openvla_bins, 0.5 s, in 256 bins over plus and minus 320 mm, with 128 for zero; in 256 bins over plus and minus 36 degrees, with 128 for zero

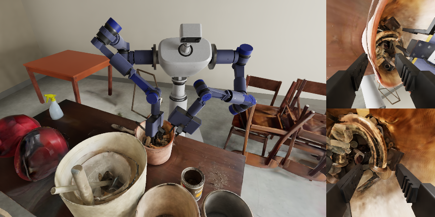R -51 175 1010, -6 90 43, -37 38 -85, 43. L 59 131 963, -48 66 58, -85 -51 -12, 35. Base. Camera 862, 0 -83 -56

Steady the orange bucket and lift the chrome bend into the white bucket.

128 132 130 127 130 126 136 128 131 130 128 128 129 107 128 128 128
